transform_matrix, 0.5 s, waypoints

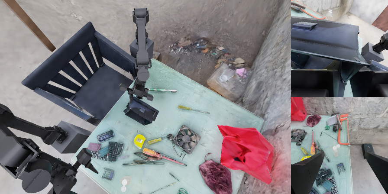R 355 -427 280, 77 0 -64, 1 -100 1, 86. L 277 -67 151, 14 -87 -48, -89 -32 33, 7. Camera 473 -223 862, -21 31 -93, 83 56 0
right matrix: 0.637 0.010 0.771 0.355 0.016 -1.000 -0.001 -0.427 0.771 0.013 -0.637 0.280; gripper: 0.086
left matrix: 0.436 -0.889 0.138 0.277 -0.379 -0.320 -0.868 -0.067 0.816 0.326 -0.477 0.151; gripper: 0.007

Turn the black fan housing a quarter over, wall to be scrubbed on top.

right matrix: 0.637 0.010 0.771 0.355 0.017 -1.000 -0.001 -0.427 0.771 0.014 -0.637 0.281
left matrix: 0.775 -0.571 0.269 0.283 0.020 -0.403 -0.915 -0.050 0.631 0.715 -0.301 0.190; gripper: 0.000
